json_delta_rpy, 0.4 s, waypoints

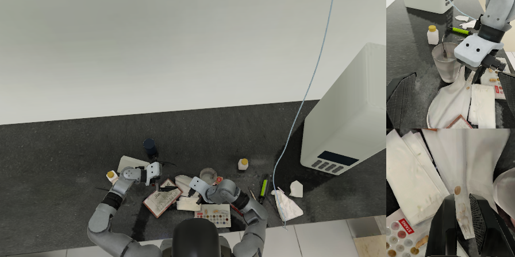R 256 -30 40, 23 32 -92, 82 -57 0, 13. L 295 72 186, 7 -95 -32, -100 -8 2, 81. Camera 14 17 1084, 48 -2 -88, -3 -100 1

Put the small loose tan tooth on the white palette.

{"right": {"position": {"x": 0.1, "y": 9.6, "z": -15.2}, "rotation": {"roll": 0.5, "pitch": -0.2, "yaw": -4.8}}, "left": {"position": {"x": 1.2, "y": 2.2, "z": -0.5}, "rotation": {"roll": -0.4, "pitch": 0.5, "yaw": 0.6}, "grip": 1.00}}
